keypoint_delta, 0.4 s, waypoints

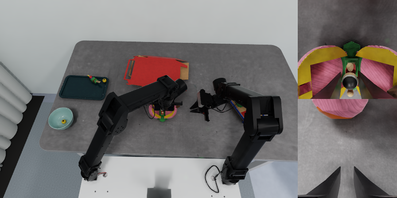R 220 829 450, -67 74 5, 5 -2 100, 16. L 63 812 445, -5 98 18, 100 6 0, 20. Camera 872, -1 85 53, 100 1 0

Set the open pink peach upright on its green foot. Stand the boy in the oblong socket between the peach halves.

R498497498491490501490492492 L499505501515500500485498500
